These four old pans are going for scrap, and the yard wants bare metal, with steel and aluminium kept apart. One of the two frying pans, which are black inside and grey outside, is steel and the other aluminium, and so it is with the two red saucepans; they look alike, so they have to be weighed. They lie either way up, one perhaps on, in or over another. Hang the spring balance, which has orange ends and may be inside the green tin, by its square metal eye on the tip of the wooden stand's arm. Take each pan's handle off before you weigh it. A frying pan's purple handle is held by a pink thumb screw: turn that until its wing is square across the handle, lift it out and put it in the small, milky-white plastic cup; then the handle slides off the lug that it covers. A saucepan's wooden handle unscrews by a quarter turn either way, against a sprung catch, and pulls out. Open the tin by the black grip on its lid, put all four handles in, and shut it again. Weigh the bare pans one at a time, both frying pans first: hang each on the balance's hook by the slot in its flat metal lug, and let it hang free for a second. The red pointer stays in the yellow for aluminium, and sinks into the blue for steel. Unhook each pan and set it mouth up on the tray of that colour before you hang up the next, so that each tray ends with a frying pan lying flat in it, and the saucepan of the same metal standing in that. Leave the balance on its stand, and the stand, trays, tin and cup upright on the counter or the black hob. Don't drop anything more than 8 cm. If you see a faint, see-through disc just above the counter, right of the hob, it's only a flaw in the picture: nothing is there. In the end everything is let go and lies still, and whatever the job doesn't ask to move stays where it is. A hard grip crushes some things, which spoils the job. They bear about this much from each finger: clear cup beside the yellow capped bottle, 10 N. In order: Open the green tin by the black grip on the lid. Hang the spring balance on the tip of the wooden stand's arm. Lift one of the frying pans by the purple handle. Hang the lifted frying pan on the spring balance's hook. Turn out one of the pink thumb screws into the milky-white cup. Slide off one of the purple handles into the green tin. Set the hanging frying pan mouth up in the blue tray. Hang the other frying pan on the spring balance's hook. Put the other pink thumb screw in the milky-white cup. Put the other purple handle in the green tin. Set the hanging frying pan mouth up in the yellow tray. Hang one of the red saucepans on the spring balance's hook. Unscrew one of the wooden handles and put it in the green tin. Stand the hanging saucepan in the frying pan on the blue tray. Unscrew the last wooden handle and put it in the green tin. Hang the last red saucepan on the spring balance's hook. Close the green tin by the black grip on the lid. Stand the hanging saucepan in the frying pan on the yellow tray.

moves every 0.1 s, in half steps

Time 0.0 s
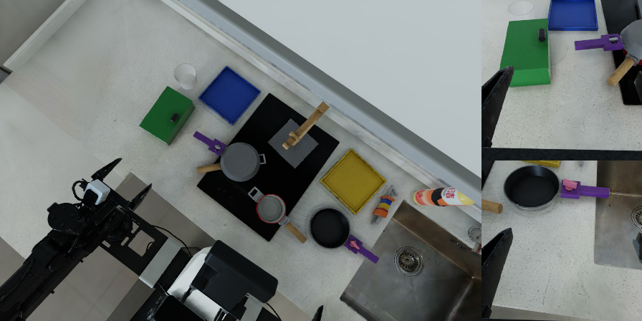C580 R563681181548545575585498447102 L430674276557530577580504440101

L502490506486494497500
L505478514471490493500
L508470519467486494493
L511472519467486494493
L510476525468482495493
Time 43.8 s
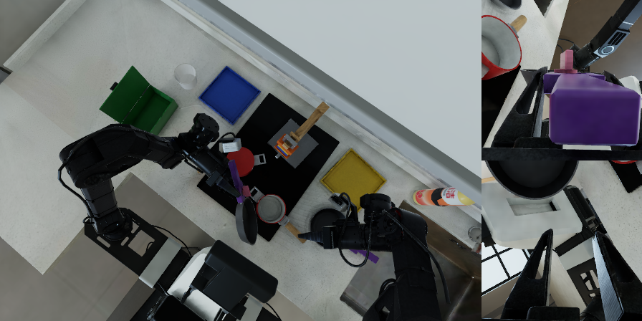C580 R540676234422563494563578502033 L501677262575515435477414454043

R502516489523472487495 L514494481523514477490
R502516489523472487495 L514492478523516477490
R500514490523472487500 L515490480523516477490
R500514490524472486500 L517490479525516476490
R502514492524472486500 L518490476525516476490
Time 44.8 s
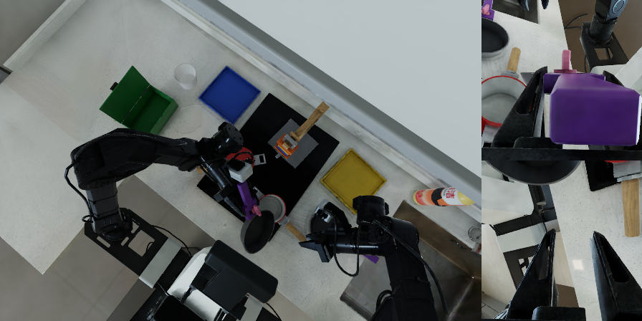C580 R542681230437577491566560545029 L508672250561517423432461437043

L522482468525514476490
L522482465525516476490
L522484468523514477490
L520486472521512481490
L516488477518510483490
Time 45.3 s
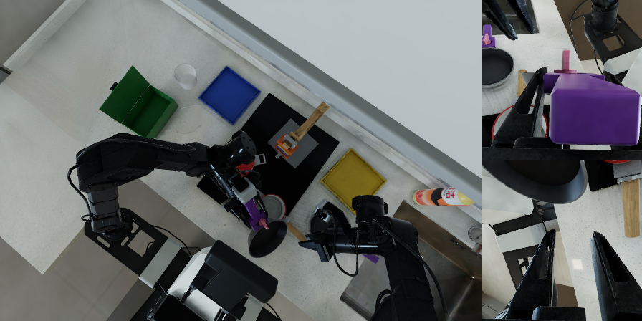C580 R542681230437577491566560545029 L512668242555522420420488441043

L510492486509504492490
L509494489507502493490
L509494489510504490490
L511492488510506490490
L513492487510504490490
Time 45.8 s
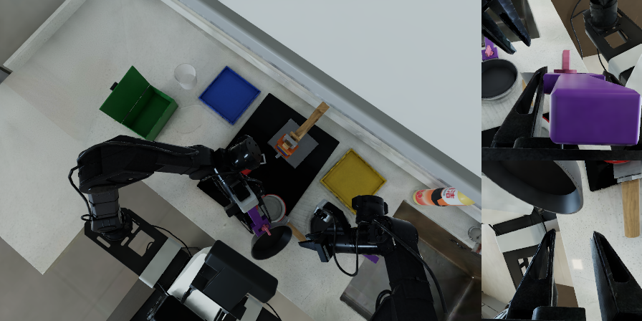C580 R542681230437577491566560545029 L514667239553524419417498444043

L513494487510504490490
L511492488510504490490
L508494494506502494490
L505496497
L504500499
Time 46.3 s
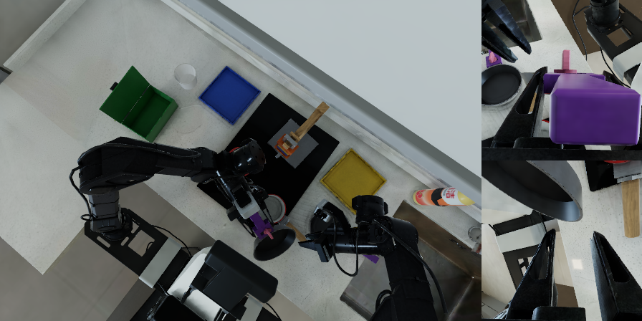C580 R542681230437577491566560545029 L515666237553526419416503446043

L504500499
L504500499
L504498499
L504498499
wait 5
R492516503507498503494
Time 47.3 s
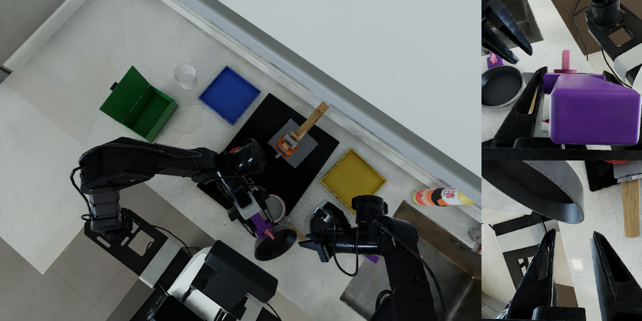C580 R542682230437577491566559546028 L515666237553525419416504446043

R487530506511496505494
R486532505511496505500
R484524501505498504491
R484518498501498502491
R486514497501500502495
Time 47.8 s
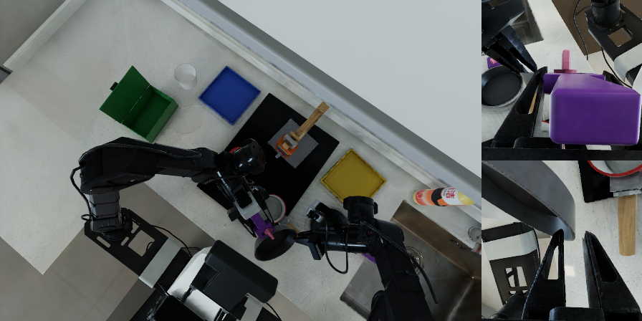C580 R539688231436576494564558550016 L515666237553525419416504446043

R487512499
R489510498
R489508498
R492506498
R493504500
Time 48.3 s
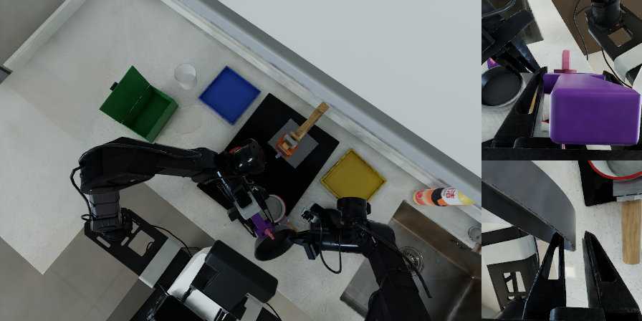C580 R536691231436576494564558550016 L515666237553525419416504446043

R494502502
R496502501500500500484
R497500499500500500484
hold
hold
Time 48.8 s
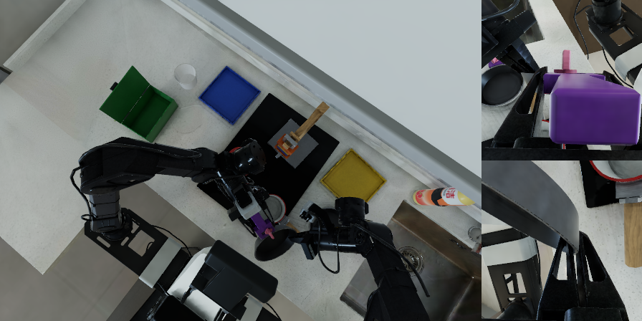C580 R536692231435576494564558550004 L515666238553526419416504446043

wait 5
L499500498500500500523
L499500498500500500523
L498502501501500502518
R498496497 L499510503
R498496497 L499510503
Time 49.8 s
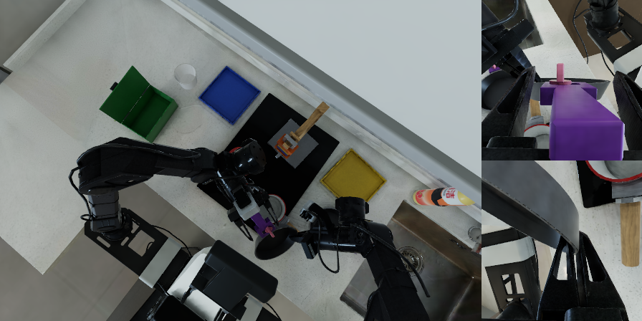C580 R536692231436577494565557550004 L515664237553524418415506447064

L499508503
L499506503
L491498516
L482494527
L482490531
